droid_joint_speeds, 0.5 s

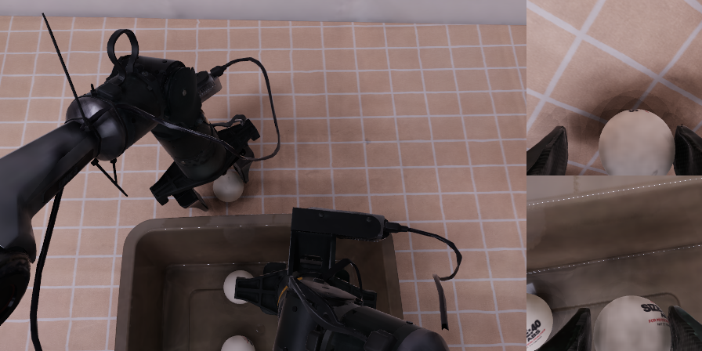R joints 60 100 -56 -28 43 82, 236 -49 64, 35 -1 -94, -7 -100 -2, 38. L joints -26 125 -91 -18 58 -53, 369 54 27, -6 -23 -97, 59 -79 15, 57. Camera 91 -8 709, 40 1 -92, 3 -100 0

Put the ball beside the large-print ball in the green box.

[-0.01, 0.06, 0.03, -0.06, -0.08, 0.05, 0.46, 0.00, 0.00, 0.00, 0.01, 0.01, -0.01, 0.60]
